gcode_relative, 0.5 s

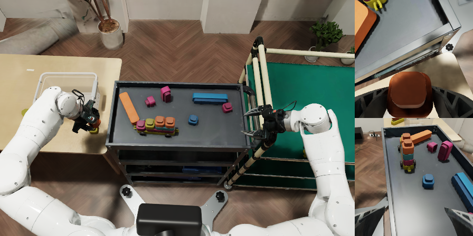R 458 -283 295, 19 77 -61, 98 -21 4, 67. L 482 359 185, 13 -21 -97, -90 38 -21, 42. Camera 8 -3 1199, 45 0 -89, 4 -100 3

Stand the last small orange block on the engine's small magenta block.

T1 G91 G1 X0.0 Y0.0 Z0.0 A0.0 B0.0 C0.0 S68.3
T2 G91 G1 X9.6 Y-72.2 Z16.0 A-10.1 B6.0 C4.5 S0.0
